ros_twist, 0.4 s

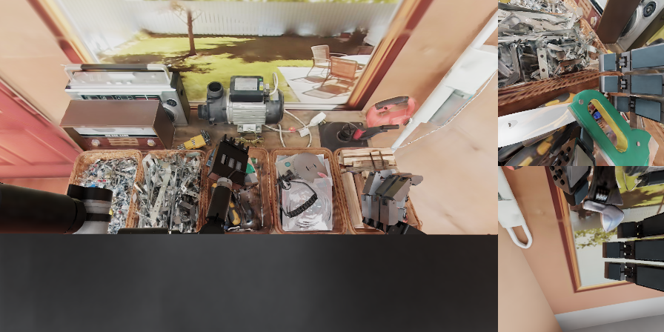R 285 -390 300, 87 -40 29, 0 -58 -81, 48, tips -109 -56 138, -128 -133 130, -86 -133 134, -63 -152 127. L 387 67 103, -12 40 -91, 90 44 8, 34, tips -113 62 134, -118 124 129, -80 125 128, -54 140 121. Base. Head 0 63. Camera 42 0 864, 45 -1 -89, 0 -100 1

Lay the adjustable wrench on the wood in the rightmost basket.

right_twist: {linear: {x: 0.000, y: -0.010, z: -0.009}, angular: {x: 0.00, y: 0.01, z: 0.00}}
right_gripper: {position: 0.047}
right_thumb: {thumb_x: 0.000, thumb_y: 0.000, thumb_z: 0.000}
right_index: {index_x: 0.000, index_y: 0.000, index_z: 0.000}
right_middle: {middle_x: 0.000, middle_y: 0.000, middle_z: 0.000}
right_ring: {ring_x: 0.000, ring_y: 0.000, ring_z: 0.000}
left_twist: {linear: {x: 0.003, y: -0.001, z: -0.007}, angular: {x: 0.01, y: 0.00, z: 0.00}}
left_gripper: {position: 0.032}
left_thumb: {thumb_x: 0.000, thumb_y: 0.000, thumb_z: 0.000}
left_index: {index_x: 0.000, index_y: 0.000, index_z: 0.000}
left_middle: {middle_x: 0.000, middle_y: 0.000, middle_z: 0.000}
left_ring: {ring_x: 0.000, ring_y: 0.000, ring_z: 0.000}
cmd_vel: {linear: {x: 0.000, y: 0.000}, angular: {z: 0.000}}
head: {pan: 0.00, tilt: 0.00}
